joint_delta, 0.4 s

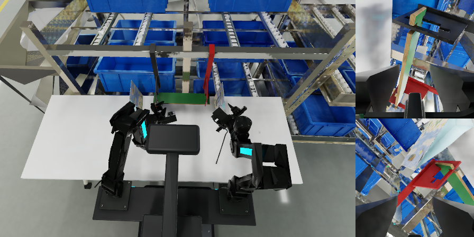R joints 0 83 16 50 -10 -53, 370 -228 192, 94 17 -30, -34 63 -70, 47. L joints -24 129 35 83 -7 71, 430 79 105, 93 -29 -22, 28 20 94, 46. Camera -115 -28 1004, 46 3 -89, 3 -100 -1

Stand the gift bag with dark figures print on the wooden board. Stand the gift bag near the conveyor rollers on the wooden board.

R531535589397581683499 L515368466329433324501
